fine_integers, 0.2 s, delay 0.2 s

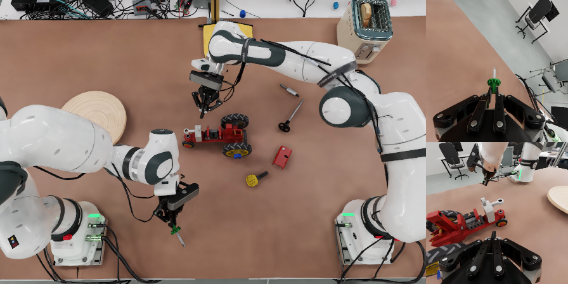R 391 67 96, -68 30 -67, 40 92 0, 0. L -18 172 67, -71 -1 -71, -54 65 53, 14. Camera -84 15 1045, 36 1 -93, -1 -100 -1
39087,6701,9632,-4733,-22618,-2070,0,-1778,17228,6717,10017,-21726,-4039,1366

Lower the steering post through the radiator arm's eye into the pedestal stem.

38837,6606,10405,-4777,-22622,-2052,0,-1632,17250,6723,10036,-21711,-4032,1
